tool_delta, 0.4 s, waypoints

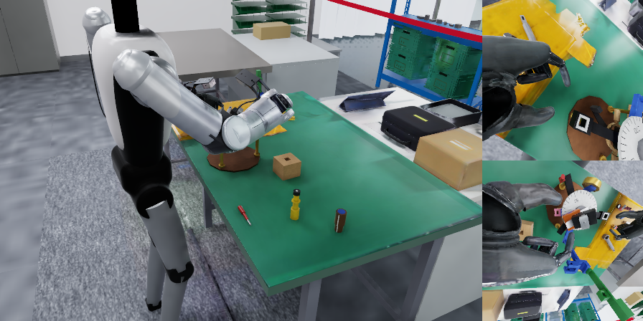R 28 546 1276, -65 69 31, 43 -1 91, 55, tips 82 124 75, 42 144 147, 26 99 68, 2 107 72, -20 113 68. L -105 660 1500, 42 53 -74, -89 7 -45, 47, tips 55 -119 99, 5 -140 151, -8 -97 68, -29 -99 69, -49 -97 67. Camera 768, 0 51 86, 100 0 0

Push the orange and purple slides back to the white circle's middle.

R465508513500501502505t500500500i500500500m500500500r500500500 L519518512506522489505t500500500i500500500l500500500
